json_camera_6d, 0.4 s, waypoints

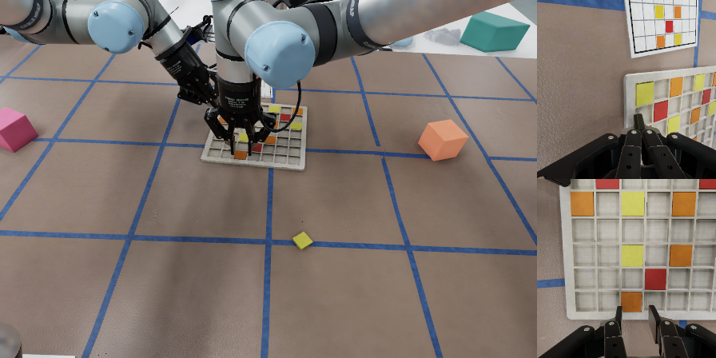R -56 -64 680, -4 67 74, 100 9 -3, 32. L -122 -175 794, 51 61 60, 85 -27 -45, 0. Camera 500, 3 -67 -75
{"right": {"position": [-0.056, -0.064, 0.680], "rotation": [0.086, -0.740, 0.667, 0.996, 0.090, -0.030], "gripper": 0.032}, "left": {"position": [-0.122, -0.175, 0.794], "rotation": [0.107, -0.744, 0.660, 0.851, -0.275, -0.448], "gripper": 0.000}}

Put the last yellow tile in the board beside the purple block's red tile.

{"right": {"position": [0.022, 0.028, 0.583], "rotation": [-0.341, -0.709, 0.617, 0.939, -0.232, 0.252], "gripper": 0.033}, "left": {"position": [-0.122, -0.172, 0.794], "rotation": [0.107, -0.740, 0.664, 0.852, -0.276, -0.444], "gripper": 0.000}}
